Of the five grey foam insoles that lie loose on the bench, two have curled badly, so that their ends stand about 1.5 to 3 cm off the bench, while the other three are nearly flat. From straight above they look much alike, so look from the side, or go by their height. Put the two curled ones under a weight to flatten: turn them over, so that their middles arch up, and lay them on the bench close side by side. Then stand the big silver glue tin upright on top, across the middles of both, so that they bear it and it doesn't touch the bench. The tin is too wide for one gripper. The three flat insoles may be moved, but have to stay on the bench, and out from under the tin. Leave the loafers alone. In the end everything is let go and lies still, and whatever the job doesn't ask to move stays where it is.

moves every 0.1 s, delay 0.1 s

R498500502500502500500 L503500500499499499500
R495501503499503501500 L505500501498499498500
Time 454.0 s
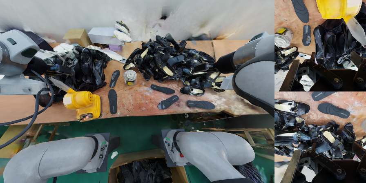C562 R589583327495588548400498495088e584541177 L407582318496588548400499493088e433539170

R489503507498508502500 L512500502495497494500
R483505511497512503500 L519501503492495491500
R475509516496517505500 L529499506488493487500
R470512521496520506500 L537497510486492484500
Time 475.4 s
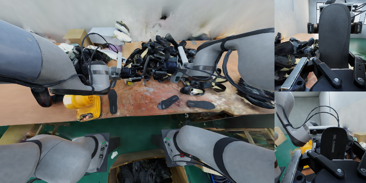C562 R518582340401493510510505599089e575513241 L520597339600498508508496400067e433515250

R550513485500499493500 L490507499500500504490
R547513484500498492500 L489508498500501505490
R546513482500498490500 L488512496500502508490
R545513481500498487500 L487515494500503511490
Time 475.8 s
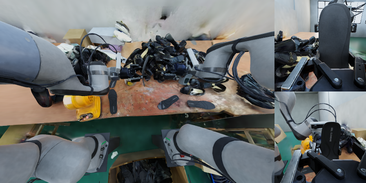C562 R531586338401498510510505599089e577513241 L518599340600501509509496401067e432515249

R544513481500498485500 L487517494499503512490
R545511480500498482500 L488518494499502514490
R545511479500498480500 L488520494499502516490
R544511479499498479500 L490521493499503517490
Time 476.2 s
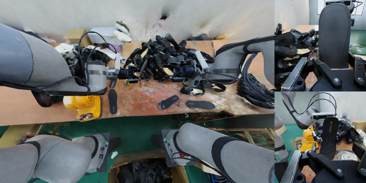C562 R544591334401510509509505599089e577513239 L514605339599514509509497400067e432514247

R545512480499499478500 L492522492499503518490
R546514481498500477500 L495523492499503518490
R546515482498500477500 L497523492499503518490
R546517482497500477500 L498524492499504519490
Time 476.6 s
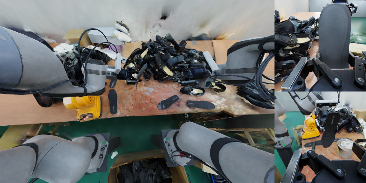C562 R556595329404527507508503600089e576513236 L511611338595531508509497400067e431514244

R547518482497501477500 L499525493499504519490
R546518483497501477500 L499524494499503518490
R547518483497501477500 L500524495499503518490
R547518482497501477500 L500524495499503519490
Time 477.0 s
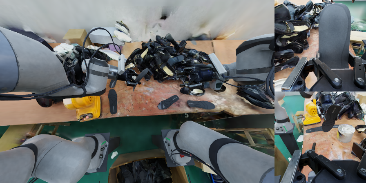C562 R570602325412546506508503600089e574513233 L510619337587549507509498400067e432514242

R547518482498501477500 L501523496499503518490
R547519482498501477500 L501523497500503518490
R548519482498501477500 L502523498500504518490
R547519482498501477500 L502523499499504518490
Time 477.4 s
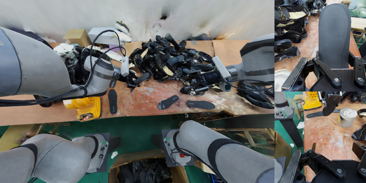C562 R582609321422562505508503600089e573513231 L508626335577564505508499400067e433514241

R547520482499501477500 L503523499499503518490
R547521481499501477500 L504525501499503518490
R545522481499500478500 L504526501499503518490
R544524479499500478500 L505528502499503518490
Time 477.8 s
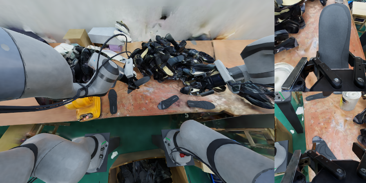C562 R594615318433574504509503600089e572513231 L507631334566575505507500400066e434514241

R544527479499500477500 L505531503499503518490
R543527479499499477500 L506532503498503518490
R542528479500499477500 L507532504498503518490
R541528480500499477500 L507532504498503518490
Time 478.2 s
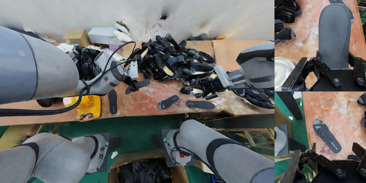C562 R607625314449586503510503599089e571513231 L506638333550587503506501400066e437514243

R540528480500499477500 L508531505499502517490
R539529481499498477500 L508532505499502517490
R539531481499498477500 L508532505498502517490
R538530483499498477500 L508532505498503517490
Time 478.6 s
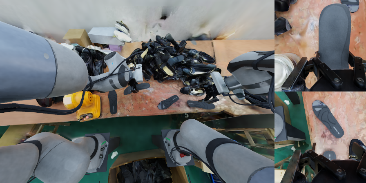C562 R616633311463593502510501599089e570513231 L505644333536593503505501400066e439515247

R537533485499498478500 L508532505498503517490
R536535487498499478500 L508533506499503517490
R534536489498499479500 L508533506499502517490
R532540493497500482500 L507534506498502516490
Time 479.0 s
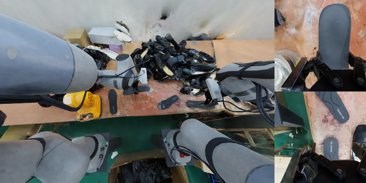C562 R625644308482598503509499600089e571513234 L505651332519598502503502400066e442517252

R529542496497500484500 L505535506498502515490
R526541499497500486500 L504533505497502514490
R523541502498500489500 L502535505497502512490
R520539504498500492500 L502536505498502511490
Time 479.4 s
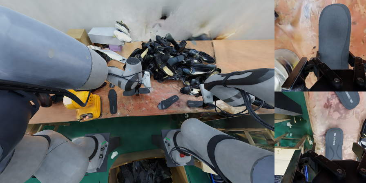C562 R632657308495600500509500600089e578513242 L506659332507600502503502400066e446520258

R516529504499500494500 L501531506498502509490
R513522504499500496500 L502531505498501507490
R511515506500500496500 L502530506498501505490
R510507507500500496500 L502527506499502504490
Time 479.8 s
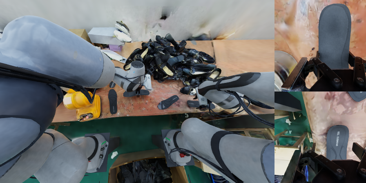C562 R633665307497600499509501600089e584513248 L506664332503600500503500400066e449522262

R510502507501500496500 L502526506500502504490
R509499507501500497500 L502525506500502503490
R509497506501500497500 L503523506500501503490
R508497506501500497500 L503521506500502503490
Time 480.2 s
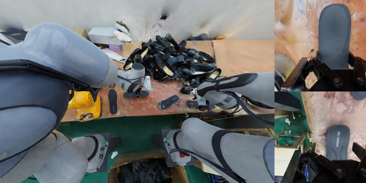C562 R634666308497600499509501600089e586514250 L506668332502600500503500400066e451524265

R508497505501500497500 L503520506500502503490
R508497505501500497500 L503520506500502503490
R508497505501500497500 L502520506500501503490
R508497505501500497500 L502519505500501503490
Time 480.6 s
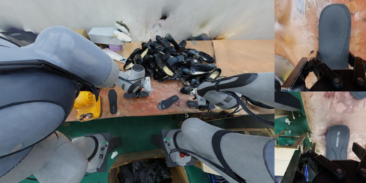C562 R634666308498600500509501600089e586514250 L506671332502600500503500400066e452525266

R508497505501500497500 L502518505500502503490
R507498504 L502516505500502503490
R504499503 L503514505500502503490
R502500502 L503513506500502503490
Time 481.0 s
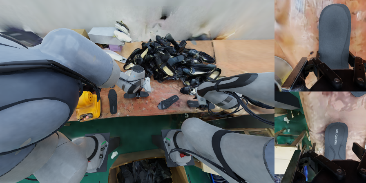C562 R635665309500600500509500600089e586514250 L506672332502600500503500400066e452526267

L502512506500502503490
L502512505500502503490
L502512505500502503490
L502512504500502503490
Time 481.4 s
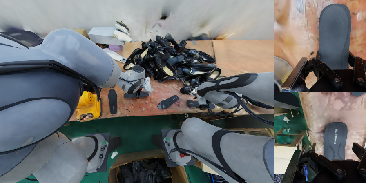C562 R635665309500600500509500600089e586514250 L506672332502600500503500400066e452526267

L502512504500502503490
L501512505500502503490
L501512505500501503490
L501512505500501503490
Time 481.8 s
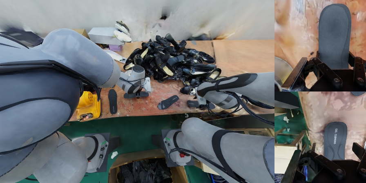C562 R636665309500600500509500600089e586514250 L506672332502600500503500400066e452526267

L502512504500502503490
L502512504500502503490
L502512504500502503490
L502512504500502503490
L501512505500502503490
L501512505500502503490
L502512504
L502510503
L502508503
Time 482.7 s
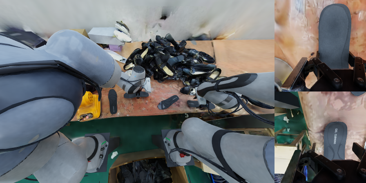C562 R636665309500600500509500600089e587514250 L506674333501600500502500400066e453527268

L501507503
L501507503
L501507503
L501507503
L501507503
L501507503
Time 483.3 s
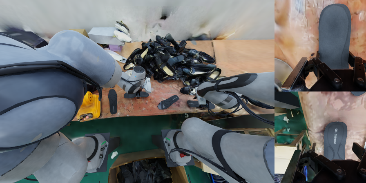C562 R636665309500600500509500600089e587514250 L506674333501600500502500400066e453527269

L501505502
L500503501
hold
hold
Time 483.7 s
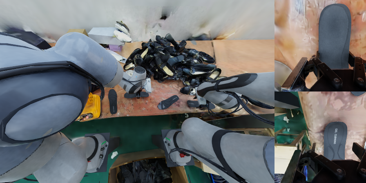C562 R636665309500600500509500600089e587514250 L507676334500600500501500400066e454528270

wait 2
R500502501
R500504502
R501510506
R501516508
R501516508
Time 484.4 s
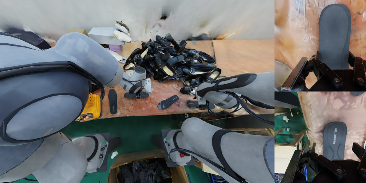C562 R636666310501600500509499600089e588514251 L506676334500600500501500400066e454528270

R501518507
R501517506
R501515505
R501514503
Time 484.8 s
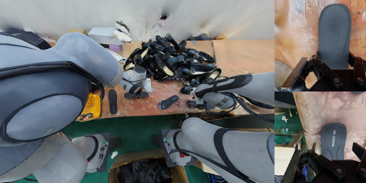C562 R636671312501600500509500600089e592515255 L506676334500600500501500400066e454528270

R501513502
R502512501
R502510500
R502509500
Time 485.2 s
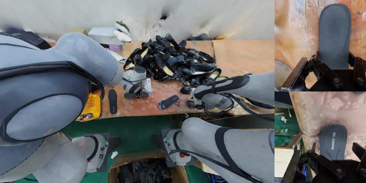C562 R635673312500600500509500600089e596516257 L506676334500600500501500400066e454528270

R503509499
R503507499
R504505499
R503504499
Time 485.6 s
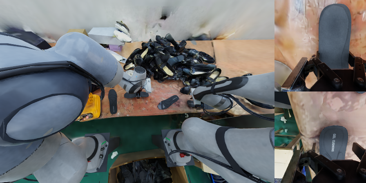C562 R635675312500600500509500600089e597517258 L506676334500600500501500400066e454528270

R503503499
R503502498
R503502498
R503502498
R503502498
R503502498
R503502499
R501502500
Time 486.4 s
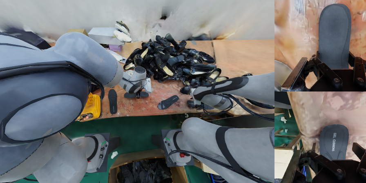C562 R636675312500600500509500600089e598517259 L506675334500600500501500400066e454528270

hold
R499501501
hold
hold
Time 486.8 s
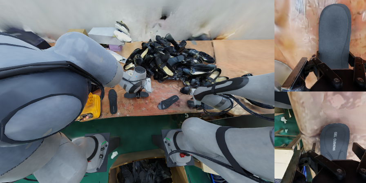C562 R636676312500600500510500600089e598517259 L506675334500600500501500400066e454528270

hold
hold
hold
hold
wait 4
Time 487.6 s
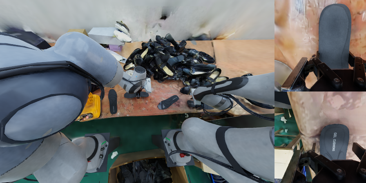C562 R636676312500600500509500600089e598517259 L506675334500600500501500400066e454528270

R500500500500500500460 L500500499500500500522
R500500500500500500460 L500500499500500500522
R500500500500500500460 L500500499500500500522
R500500500500500500473 L500500500500500500513
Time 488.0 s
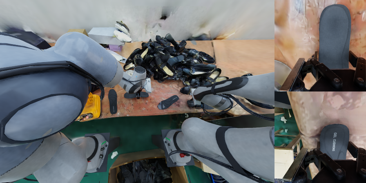C562 R636676312500600500509500600060e598517259 L506675334499600500501500400087e454528270

R500500500500500500483
R500500500500500500483
R500500500500500500483
hold
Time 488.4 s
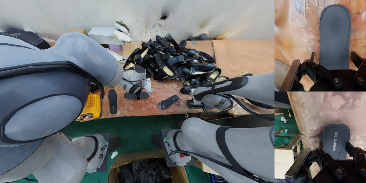C562 R636676312500600500509500600060e597517258 L506675334499600500501500400087e454528269

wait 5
R499496500 L500498500
R498491499 L500495500
R494478499 L500489500
R490465498 L500483500
R481447498499500502490 L500474500500500499500
R474431497499500503490 L500467499500500498500
R465421499500500506490 L500462498500500494500
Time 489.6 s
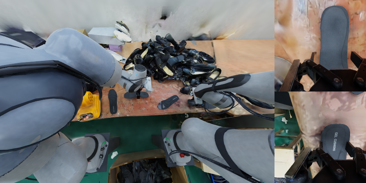C562 R634668313498600499509501600060e590515253 L506670334499600501501501400087e452525266

R459418499502500509490 L500460497499500490500
R452421501503500514490 L500459496499500484500
R449426502503500518490 L498459496499501479500
R445432506503500521490 L497459498500501475500
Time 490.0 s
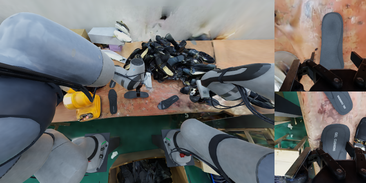C562 R623647314487599498509503600060e574513239 L507658334510599500503500400087e447521259

R443436509504500524490 L496458500501501473500
R439440513504499525490 L495459501502500473500
R437442515504499526490 L496458503503500473500
R435444517504499526490 L496458502503500473500
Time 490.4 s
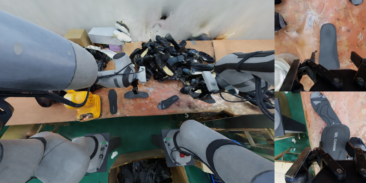C562 R608630316466594499508504600060e569514230 L506646334537593500503499400087e440516250

R433445518504499526490 L497457502503500472500
R431447519504499526490 L497457504503500472500
R429447519504500526490 L495456506503500472500
R434452517503500524490 L495460507504500474500
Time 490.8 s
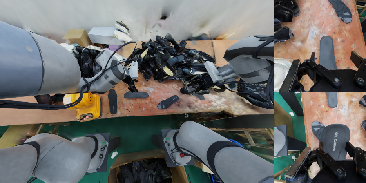C562 R590618321445583500506504600060e570514228 L505634334560580500503498400087e435514243

R440457515503501522490 L495464508504499476500
R445461514502501520490 L496468508504499478500
R447463514502501520490 L497469508504498480500
R448464514501501519490 L497469509504498480500
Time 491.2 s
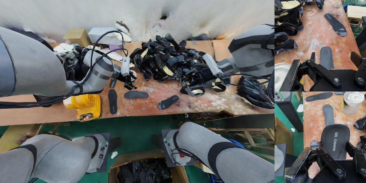C562 R575609325430572501504503600060e571514227 L504624334576565500503498400087e432513240

R448465515501501519490 L497469510504498480500
R448465515500501520490 L496469510504498479500
R447466516500500520490 L496469511504497479500
R448467516500500520490 L496469512505497479500
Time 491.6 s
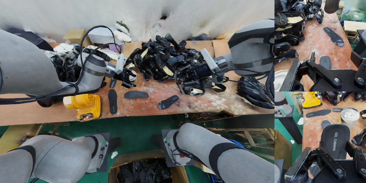C562 R562601328420560501504503600060e572514227 L504616334587550500502497400087e430513239

R448468516500500520490 L496469513505496480500
R447469516500500520490 L497469514505496480500
R447469516500500520490 L498469515505496480500
R446470516500500520490 L500472516505496480500
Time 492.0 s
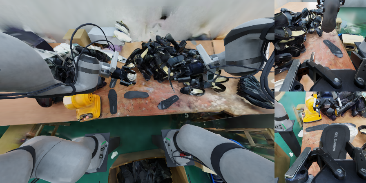C562 R547594333410544502503503600060e574513229 L503606334595531500502496400087e429513239

R446472515500500520490 L502474517505495480500
R446473514500499520490 L504478518505495480500
R446474513500499520490 L505484519504495482500
R448476511500499519490 L505489520504495485500
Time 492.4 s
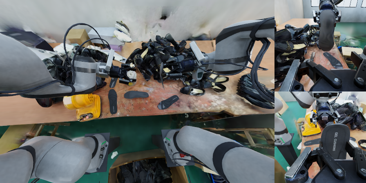C562 R533589336404529501503504600060e576513233 L505598334599514501501497400087e428513241

R452478510501499518490 L505493521504495487500
R462481508502499515490 L503496521504495490500
R468482506502500513490 L502498521504495492500
R473483506502500512490 L501500521504495493500
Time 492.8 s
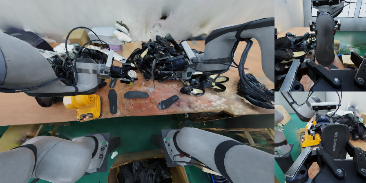C562 R523587338402519500502506600060e576513236 L507596334600506501501496400087e429514243

R475483505503500511490 L501500522504495494500
R477484504503500510490 L500501522504494495500
R479485504503500509490 L500501522504494495500
R482485503502500509490 L500501522504495496500
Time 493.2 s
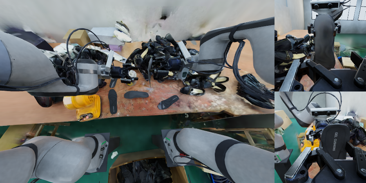C562 R518586339401514500501505600060e577513238 L508595334600504501502496400087e429514244

R483486503502500508490 L500502521504495496500
R483486503502500508490 L499503521504495497500
R483486503503500508490 L499503521504495497500
R485486503503500508490 L499503521504495497500
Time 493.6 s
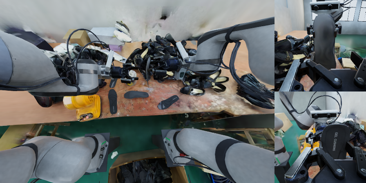C562 R516585339401511500501505600060e577513239 L508595334600503501501496400087e429514244

R488486503502501507490 L499502521505495497500
R490487503502501506490 L499502521505495497500
R492487502502501506490 L499503521504495497500
R492487502502500505490 L499503521504495497500
